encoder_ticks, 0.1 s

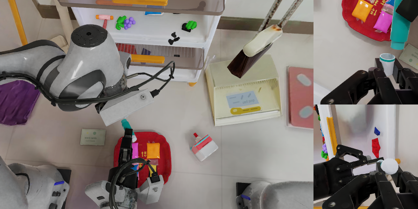R joints 3 -64 95 -143 -10 140 18, 156 76 232, 94 2 -33, -33 9 -94, 20. L joints -45 -25 0 -156 -12 129 -71, 234 105 207, -14 -8 -99, -53 85 0, 22. Camera -2 -17 973, 33 2 -94, 7 -100 0
2085,1319,3134,415,1933,3644,2256,20,1541,1767,2043,270,1912,3515,1244,22

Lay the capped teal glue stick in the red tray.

2075,1315,3139,403,1931,3678,2262,0,1540,1735,2038,249,1911,3511,1234,0
